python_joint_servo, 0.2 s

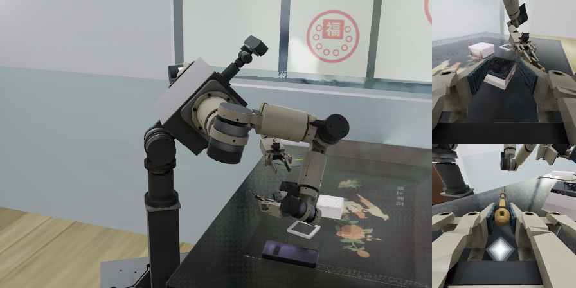R joints 31 84 54 99 74 103 147, 364 -253 16, -21 94 -29, 98 22 1, 19. L joints -140 -107 150 -104 -32 56 33, 476 -117 81, -1 -96 -27, -100 1 0, 47. Base. Camera -158 -1862 856, 20 92 -34, 98 -21 0
right.servo_j([0.546, 1.468, 0.947, 1.733, 1.292, 1.801, 2.565])
right.gripper.move(0.019)
left.servo_j([-2.447, -1.864, 2.624, -1.823, -0.564, 0.978, 0.571])
left.gripper.move(0.047)
base.move(0.000, 0.000, 0.000)

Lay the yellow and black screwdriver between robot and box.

right.servo_j([0.541, 1.464, 0.949, 1.738, 1.297, 1.799, 2.560])
right.gripper.move(0.040)
left.servo_j([-2.453, -1.868, 2.626, -1.836, -0.554, 0.993, 0.552])
left.gripper.move(0.050)
